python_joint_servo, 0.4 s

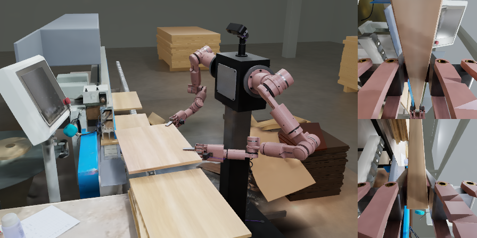R joints -112 74 53 -113 -129 14 45, 350 -127 180, 74 67 -2, 2 0 100, 15. L joints -57 -70 143 -120 -63 -40 -20, 369 224 179, 86 -51 -2, 2 0 100, 15. Camera 935 1679 923, -32 -88 -34, -94 34 0
right.servo_j([-1.960, 1.299, 0.931, -1.980, -2.254, 0.244, 0.787])
right.gripper.move(0.015)
left.servo_j([-1.000, -1.220, 2.501, -2.098, -1.107, -0.692, -0.351])
left.gripper.move(0.015)

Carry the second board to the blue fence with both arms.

right.servo_j([-1.961, 1.243, 0.940, -1.990, -2.214, 0.279, 0.793])
right.gripper.move(0.000)
left.servo_j([-1.060, -1.265, 2.500, -2.074, -1.169, -0.650, -0.301])
left.gripper.move(0.000)
